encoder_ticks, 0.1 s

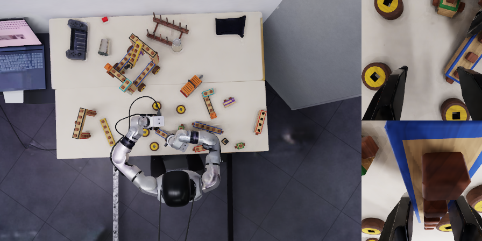R joints -77 -20 66 0 -53 -63 64, 217 43 39, 17 23 -96, -82 57 0, 31. L joints -79 60 -61 4 -28 34 -71, 305 87 111, -3 -50 -87, -100 6 0, 50. Camera 240 -24 1505, 5 -1 -100, -9 -100 0
1169,1826,2793,2043,1445,1330,2772,31,1153,2731,1353,2093,1730,2431,1235,50

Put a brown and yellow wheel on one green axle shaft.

1142,1812,2790,2033,1511,1335,2803,0,1153,2731,1353,2093,1730,2431,1235,51
